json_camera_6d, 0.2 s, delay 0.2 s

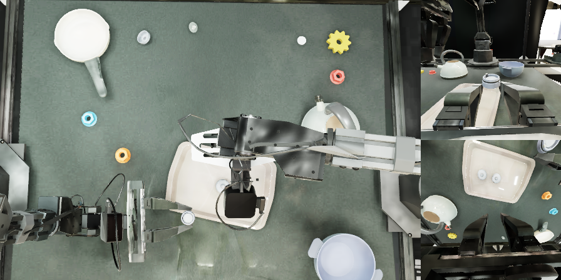R 43 14 728, -3 11 99, -100 1 -4, 27. L -46 147 748, 100 -1 -5, 0 99 -11, 24. Camera 856, 3 -11 -99
{"right": {"position": [0.043, 0.014, 0.728], "rotation": [0.012, 0.994, -0.106, -0.999, 0.009, -0.035], "gripper": 0.027}, "left": {"position": [-0.046, 0.147, 0.748], "rotation": [-0.055, -0.113, -0.992, 0.004, 0.994, -0.113], "gripper": 0.024}}

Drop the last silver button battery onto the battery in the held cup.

{"right": {"position": [0.078, -0.036, 0.755], "rotation": [0.006, 0.995, -0.104, -1.000, 0.004, -0.015], "gripper": 0.027}, "left": {"position": [-0.046, 0.147, 0.748], "rotation": [-0.056, -0.112, -0.992, 0.005, 0.994, -0.113], "gripper": 0.015}}
